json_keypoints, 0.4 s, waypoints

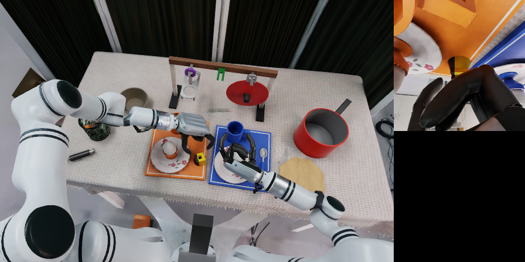R 354 -68 176, 97 11 -21, -13 99 -5, 56, tips -26 92 124, -40 138 137, -37 79 86, -44 88 62, -63 86 55. L 344 45 60, -56 -26 -79, 42 -91 0, 53, tips 7 88 123, 25 132 144, 24 83 82, 40 84 70, 57 81 61. Camera 5 1 834, 47 7 -88, 15 -99 0
{"right": {"points": [237.6, -81.5, 200.8, 358.9, -105.6, 177.8, 349.4, -30.5, 173.9], "thumb": [-26.2, 92.5, 124.3], "index": [-40.4, 137.8, 137.3], "middle": [-36.9, 78.9, 86.1], "ring": [-44.1, 87.6, 61.9], "little": [-63.3, 85.8, 54.7]}, "left": {"points": [411.0, 75.9, 154.4, 359.7, 11.8, 59.6, 328.9, 78.4, 59.5], "thumb": [7.0, 88.1, 123.1], "index": [25.0, 132.1, 144.1], "middle": [24.2, 83.2, 81.8], "ring": [39.9, 83.9, 69.8], "little": [57.1, 81.4, 60.7]}}

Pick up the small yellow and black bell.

{"right": {"points": [237.1, -81.8, 200.1, 358.8, -109.6, 177.1, 348.4, -27.1, 172.7], "thumb": [-26.1, 92.7, 124.1], "index": [-40.4, 137.5, 137.3], "ring": [-44.2, 87.6, 62.0], "little": [-63.3, 85.8, 54.8]}, "left": {"points": [396.2, 68.5, 131.8, 345.6, 2.2, 36.9, 313.0, 74.6, 36.9], "thumb": [6.9, 88.4, 122.6], "index": [25.0, 131.4, 144.0], "middle": [24.1, 83.2, 81.6]}}
